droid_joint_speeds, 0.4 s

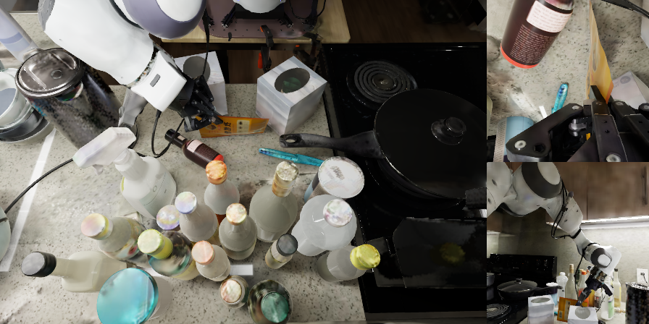R joints -7 33 -18 -99 39 107 -127, 585 -115 104, -8 53 -85, -99 5 13, 3. Camera 936 -54 592, -45 0 -90, 0 100 0

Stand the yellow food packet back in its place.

[-0.01, 0.00, 0.01, 0.00, 0.00, 0.00, 0.00, 1.00]
